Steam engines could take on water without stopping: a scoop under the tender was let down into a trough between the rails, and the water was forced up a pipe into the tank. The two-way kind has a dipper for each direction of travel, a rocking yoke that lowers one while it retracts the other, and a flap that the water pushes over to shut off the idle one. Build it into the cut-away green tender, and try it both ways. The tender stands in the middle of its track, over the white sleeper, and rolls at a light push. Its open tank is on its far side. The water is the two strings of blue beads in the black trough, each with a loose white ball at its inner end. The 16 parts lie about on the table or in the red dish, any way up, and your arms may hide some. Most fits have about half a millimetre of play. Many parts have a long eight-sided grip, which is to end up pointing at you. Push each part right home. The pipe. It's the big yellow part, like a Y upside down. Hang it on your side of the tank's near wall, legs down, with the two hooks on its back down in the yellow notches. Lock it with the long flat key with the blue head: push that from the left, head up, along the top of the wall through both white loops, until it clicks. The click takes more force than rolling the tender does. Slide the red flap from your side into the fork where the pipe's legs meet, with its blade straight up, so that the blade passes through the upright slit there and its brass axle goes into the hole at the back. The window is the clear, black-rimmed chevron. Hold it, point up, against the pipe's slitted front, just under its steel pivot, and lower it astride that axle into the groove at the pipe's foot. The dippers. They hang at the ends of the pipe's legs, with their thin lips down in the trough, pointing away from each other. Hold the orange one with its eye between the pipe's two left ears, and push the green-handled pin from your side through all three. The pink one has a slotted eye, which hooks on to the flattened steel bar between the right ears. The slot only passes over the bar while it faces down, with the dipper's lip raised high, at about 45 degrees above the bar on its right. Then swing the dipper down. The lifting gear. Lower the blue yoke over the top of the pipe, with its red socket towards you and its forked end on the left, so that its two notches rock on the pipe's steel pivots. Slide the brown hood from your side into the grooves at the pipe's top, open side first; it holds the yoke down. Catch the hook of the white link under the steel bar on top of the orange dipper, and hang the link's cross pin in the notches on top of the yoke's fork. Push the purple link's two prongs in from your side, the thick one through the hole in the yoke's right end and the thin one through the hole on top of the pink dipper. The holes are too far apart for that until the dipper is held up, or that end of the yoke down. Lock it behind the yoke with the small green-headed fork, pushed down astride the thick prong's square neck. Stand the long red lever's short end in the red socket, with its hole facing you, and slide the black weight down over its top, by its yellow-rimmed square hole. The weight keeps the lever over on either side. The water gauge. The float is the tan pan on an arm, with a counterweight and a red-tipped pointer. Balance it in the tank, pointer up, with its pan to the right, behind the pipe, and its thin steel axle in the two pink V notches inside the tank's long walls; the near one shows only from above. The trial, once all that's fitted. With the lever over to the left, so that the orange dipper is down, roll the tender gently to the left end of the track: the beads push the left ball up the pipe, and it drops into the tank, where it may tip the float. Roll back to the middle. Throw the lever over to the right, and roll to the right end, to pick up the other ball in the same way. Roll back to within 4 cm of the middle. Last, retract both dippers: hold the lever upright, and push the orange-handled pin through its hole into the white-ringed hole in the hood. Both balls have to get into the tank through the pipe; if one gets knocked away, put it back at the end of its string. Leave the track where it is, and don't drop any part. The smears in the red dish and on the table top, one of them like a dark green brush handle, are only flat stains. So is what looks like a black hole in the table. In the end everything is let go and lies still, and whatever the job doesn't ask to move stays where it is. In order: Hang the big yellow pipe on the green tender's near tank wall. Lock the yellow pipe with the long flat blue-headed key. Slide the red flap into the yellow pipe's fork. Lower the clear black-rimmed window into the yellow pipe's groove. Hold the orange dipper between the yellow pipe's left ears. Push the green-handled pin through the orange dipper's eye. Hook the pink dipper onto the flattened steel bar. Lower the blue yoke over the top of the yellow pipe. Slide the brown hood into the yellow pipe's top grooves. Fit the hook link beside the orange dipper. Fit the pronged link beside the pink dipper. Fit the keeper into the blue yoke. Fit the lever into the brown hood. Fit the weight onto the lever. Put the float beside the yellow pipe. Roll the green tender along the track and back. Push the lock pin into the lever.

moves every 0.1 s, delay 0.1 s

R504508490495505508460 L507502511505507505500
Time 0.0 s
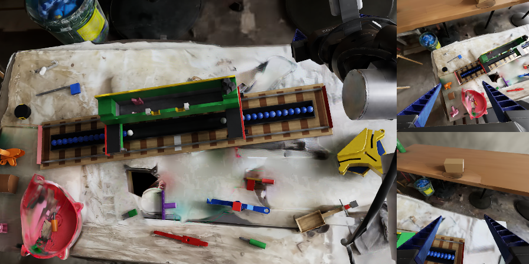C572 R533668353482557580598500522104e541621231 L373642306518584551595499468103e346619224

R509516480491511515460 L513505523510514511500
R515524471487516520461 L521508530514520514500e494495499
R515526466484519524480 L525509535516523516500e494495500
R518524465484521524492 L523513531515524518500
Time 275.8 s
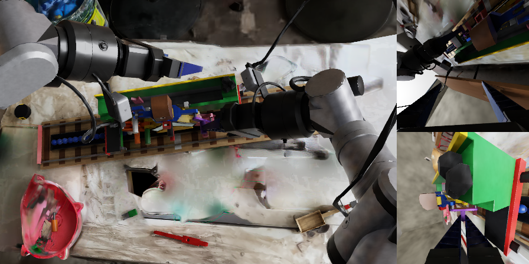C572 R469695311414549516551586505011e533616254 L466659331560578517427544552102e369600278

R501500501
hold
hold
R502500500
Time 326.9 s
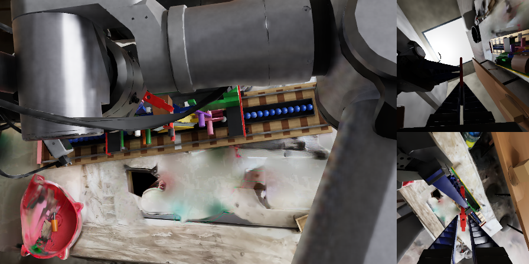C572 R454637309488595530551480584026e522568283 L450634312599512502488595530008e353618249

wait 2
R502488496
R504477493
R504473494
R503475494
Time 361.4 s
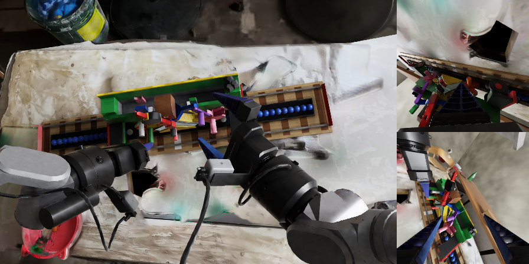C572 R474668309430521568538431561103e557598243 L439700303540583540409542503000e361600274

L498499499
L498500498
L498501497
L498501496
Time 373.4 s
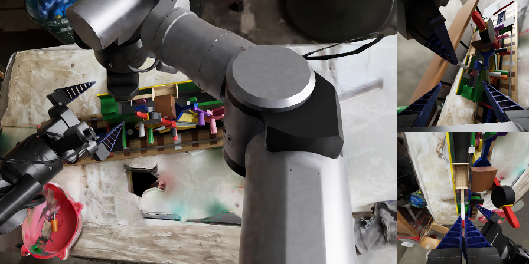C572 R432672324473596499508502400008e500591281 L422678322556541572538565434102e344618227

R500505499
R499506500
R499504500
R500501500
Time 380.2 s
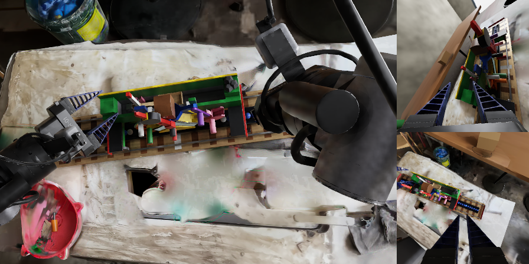C572 R507646310473582551589501546018e567556236 L423677322570530565536563431047e347620227

L498497508495520493485
L495497510490520500500
L495499509485518506500
L497497508483513511500
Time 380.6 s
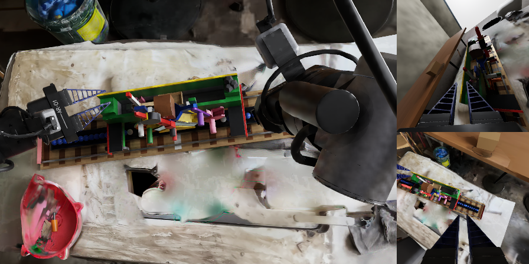C572 R508646310473582551589501546018e567556236 L422675325587531539518552416025e346613244

L497498506481509515500
L499497504481505516500
L500496505481501517500
L500498504482498518500
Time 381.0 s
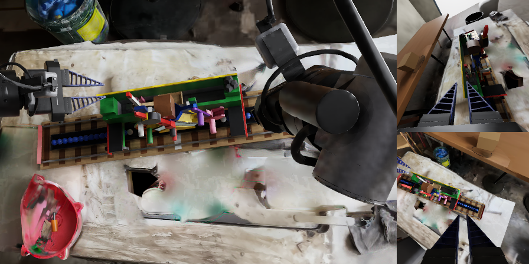C572 R508646310473582551589501546018e567556236 L421675327580558517502526403025e345596263

L500497505484496517500
L503503503487495515500e518478525
L506508503489495514500
L514514500493498508500
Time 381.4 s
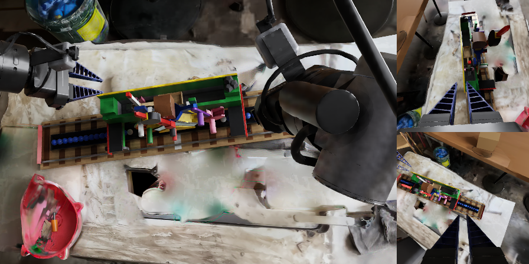C572 R508646310473582551589501546018e567556236 L420675330561579508507504400025e351583275

L515516502498500503500
L509513499
L503505499
L501502498
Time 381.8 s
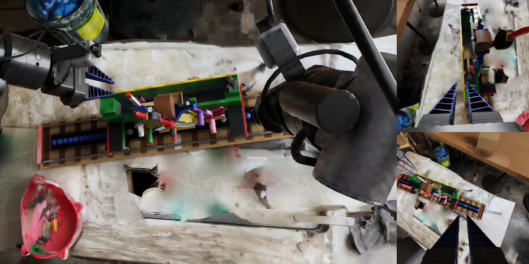C572 R508646310473582551589501546018e567556236 L424679330557582506508501400025e358584279

L502502497
L502502497
L502502497
L502502498
L502502498
L502502498
L502502497
L502502497
L502502497
L502502498
L502502498
L502504497
L503506497
L504507497
L504507498
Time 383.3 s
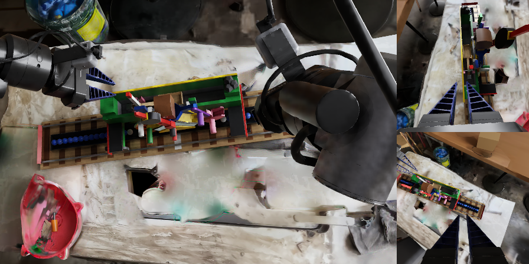C572 R508646310473582551589501546018e567556236 L424681330557582505508501400025e358585279

L504506498
L503506498
L503505498
L503504498
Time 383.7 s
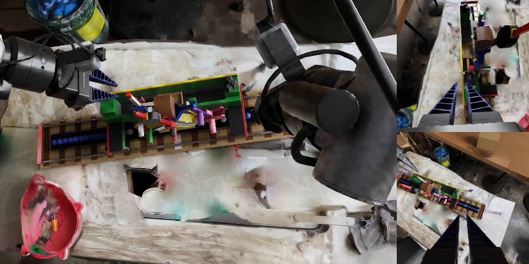C572 R508646310473582551589501546018e567556236 L425682330557582505508501400025e359586279

L503504498
L503505498
L503505498
L503504498
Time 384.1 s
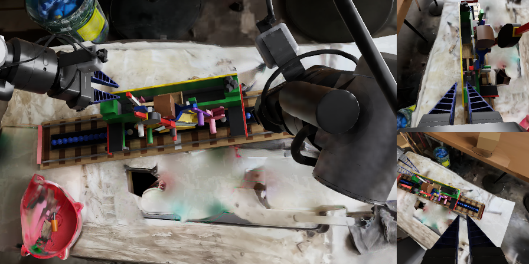C572 R508646310473582551589501546018e567556236 L425683330557582505508501400025e359587279

L503504498
L504505498
L504505497
L503505497
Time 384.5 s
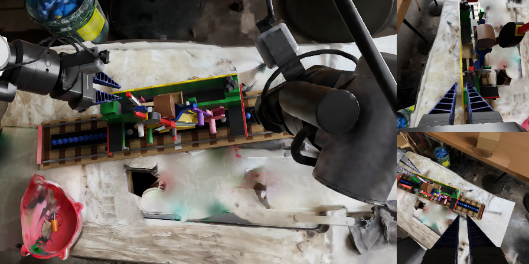C572 R508646310473582551589501546018e567556236 L426685329557582506508501400024e360588279

L503505497
L503504498499500500475
L502502499499500500475
L502501498500500500490
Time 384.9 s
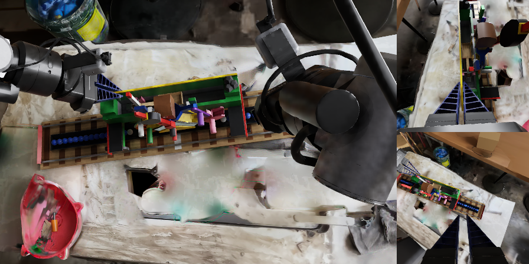C572 R508646310473582551589501546018e567556236 L426686329557582505508501400007e360588279

L502501498
L502501498
L500501498
L500501498
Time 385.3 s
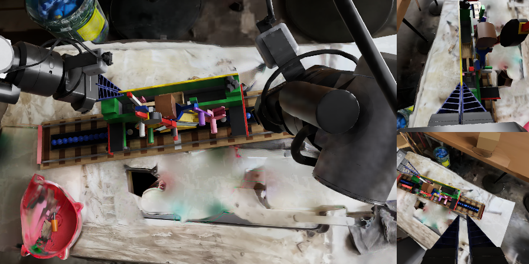C572 R508646310473582551589501546018e567556236 L426686329557582506508501400004e360588279

L500501498
L500501498
L500501498
L500501498
L500501498
L500501498
L500501498
L500501498
L500501498
L500501498
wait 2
L493501497
L486501497
L482501496
L482501496
L481501496
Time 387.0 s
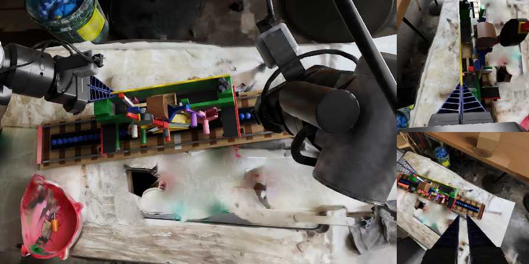C572 R508646310473582551589501546018e567556236 L421686329557582506508502400004e357588278

L482501496
L482501496
L481501496
L481501496
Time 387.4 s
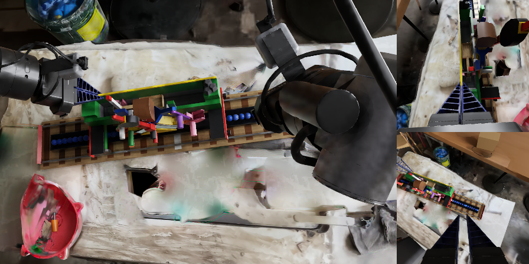C572 R508646310473582551589501546018e567556236 L414686328557582506508502400004e354588276

L481501496
L481501497
L481501497
L481501497
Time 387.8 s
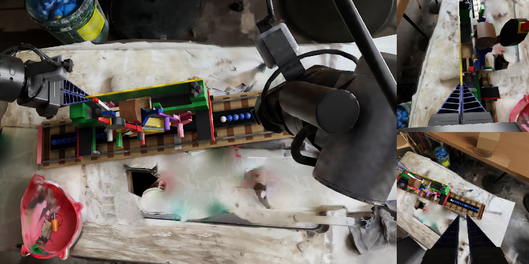C572 R508646310473582551589501546018e567556236 L407686328557582506508502400004e351588273

L481501497
L480501497
L480501497
L480501497
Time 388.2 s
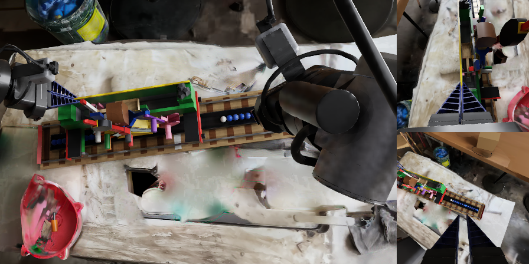C572 R508646310473582551589501546018e567556236 L400686327557582506508501400004e349588272

L480501497
L480501497
L480501497
L479501497
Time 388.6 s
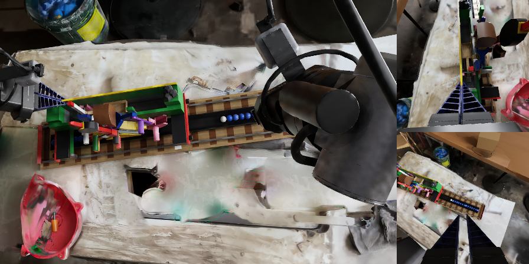C572 R508646310473582551589501546018e567556236 L392686327557582506508501400004e347588270

L479501497
L479501497
L479501497
L479501497
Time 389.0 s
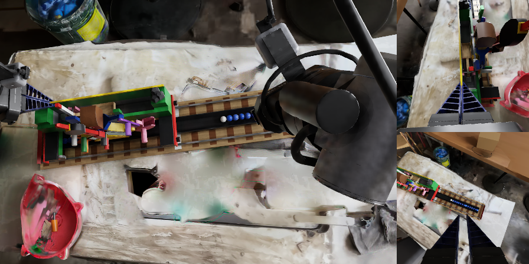C572 R508646310473582551589501546018e567556236 L385686326557582506508501400004e346589269

L479501497
L480501497
L481501497
L488501498
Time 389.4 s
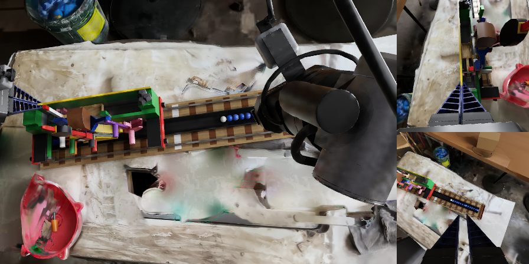C572 R508646310473582551589501546018e567556236 L378686325557582506508501400004e345589268

L496501499
hold
hold
hold
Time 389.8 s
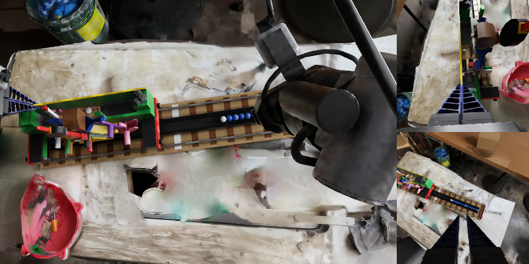C572 R508646310473582551589501546018e567556236 L376686325557582506508501400004e345590268

hold
hold
hold
hold
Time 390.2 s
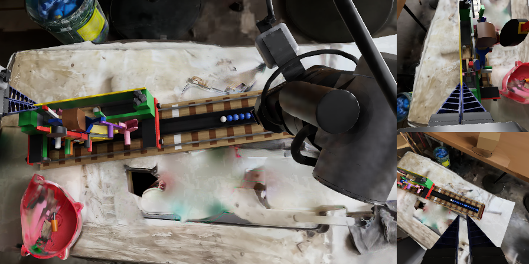C572 R508646310473582551589501546018e567556236 L376686325557582506508501400004e345590268

L513501501
L526501502
L533500503
L531501503
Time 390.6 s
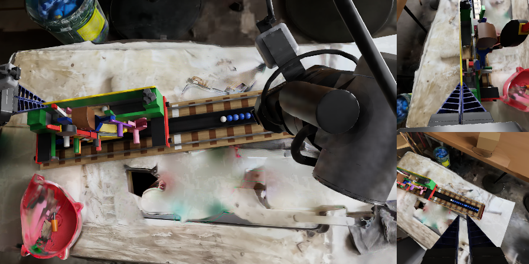C572 R508646310473582551589501546018e567556236 L383686326557582506509501400004e346589268

L531501503
L534500503
L536500503
L535500503
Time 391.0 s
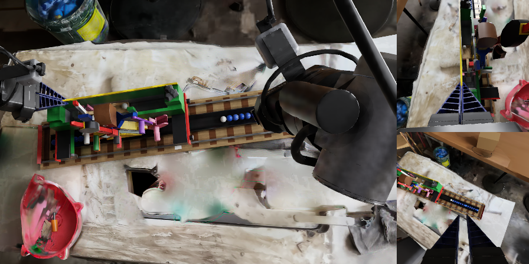C572 R508646310473582551589501546018e567556236 L395686327557582506509501400004e348588271

L535500503
L535500503
L535500503
L535500502
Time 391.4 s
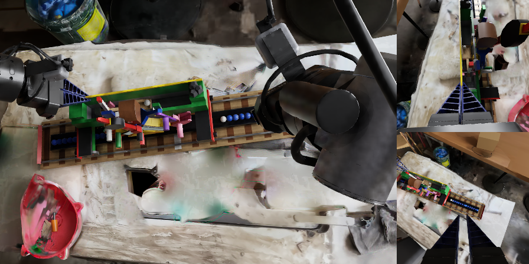C572 R508646310473582551589501546018e567556236 L409686328557582506509501400004e352588274

L534500502
L533500502
L526500501
L520500501
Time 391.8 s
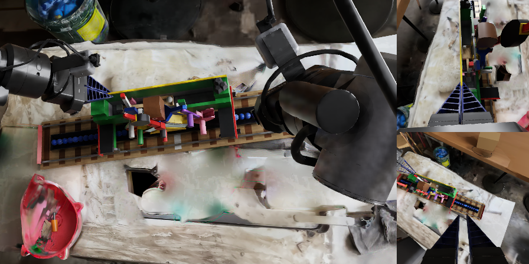C572 R508646310473582551589501546018e567556236 L421686329557582506509501400004e357588278

L512500500
L506500499
L502500499
L502500499
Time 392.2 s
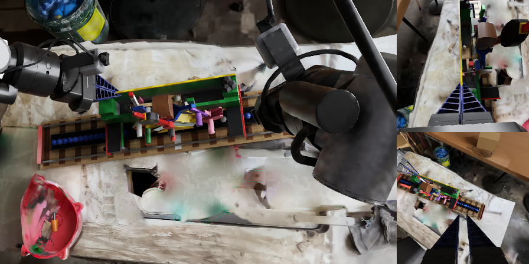C572 R508646310473582551589501546018e567556237 L425686329557582506509501400004e360588279

L502500499
L502500498
L502500498
L502500499
L502500499
L502500499
L502500498
L502500498
L502500499
R485501499499503500512 L502500499
R471502499497505499512 L502500498
R454502498496505500506 L502500498
R452501499496507499500 L502500499
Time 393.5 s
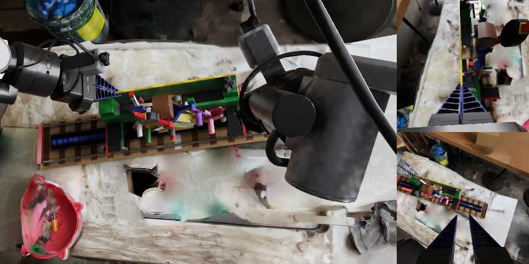C572 R501647310478584549592501540030e564561244 L425686329557582506509501400004e360588279

R449501498496506499500 L502500499
R451501500496506499500 L502500498
R452501500496506499500 L502500498
R452502499495507499500e451526538 L502500499
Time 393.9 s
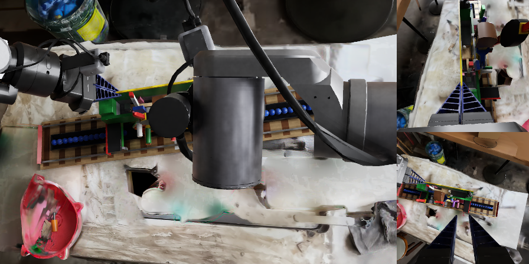C572 R481648310484588546596502530030e551573264 L425686329557582506509501400004e360588279

R451503499495508499500e445525533 L502500499
R448502500495508499500 L502500498
R450503500495508499500 L502500498
R453504500495508498500 L502500499
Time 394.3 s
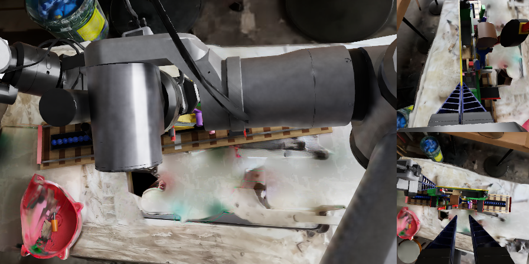C572 R460650310491591540598502518030e529581278 L425686329557582506509501400004e360588279

R462507499496507498500 L502500499
R468509500497505499500 L502500498
R481514500498503499500 L502500498
R489517500499502500500 L502500499
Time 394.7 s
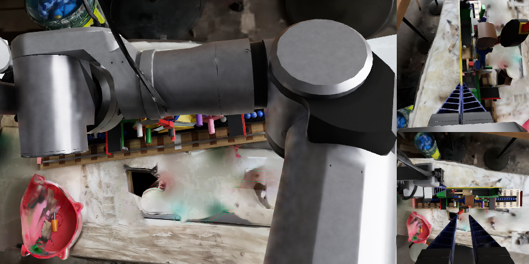C572 R445653310495593536600501509030e511584283 L425686329557582506509501400004e360588279

R496511500 L502500499
R499505498e497496501 L502500498
Re499495502 L502500498
L502500499
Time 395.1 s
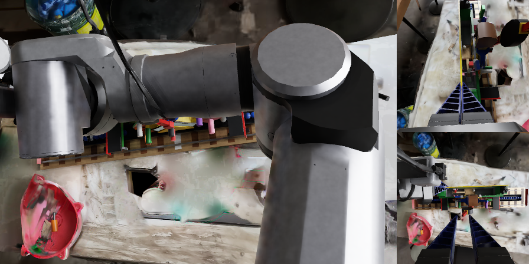C572 R443657310496594535600502508030e508585283 L425686329557582506509501400004e360588279

L502500499
L502500498
L502500498
L502500499
L502500499
L502500498
L502500498
L502500499
L501500498
R500507501 L501500498
R500515501 L502500499
R501518499 L502500498
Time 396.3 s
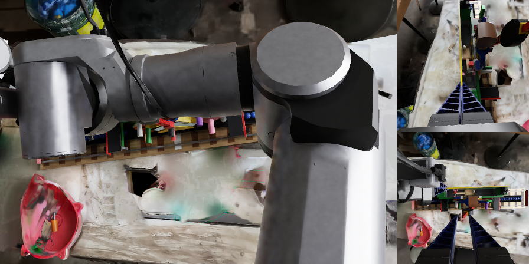C572 R443658311496593536600502508030e508585283 L425686329557582506509501400004e360588279

R500516499 L501500498
R506508500499500499488 L501500499
R512501500499500499488 L502500499
R516497501500500500494 L502500498
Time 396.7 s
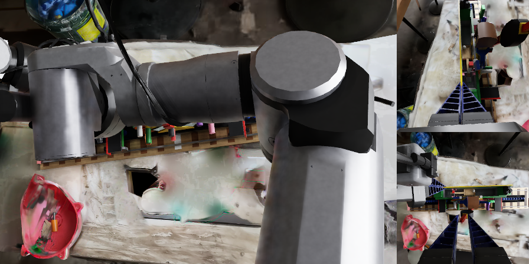C572 R444663311496594535600501508022e509587282 L425686329557582506509501400004e360588279

R515497500 L502500498
R514499500 L502500498
R514500500 L501500498
R515500500 L501500499
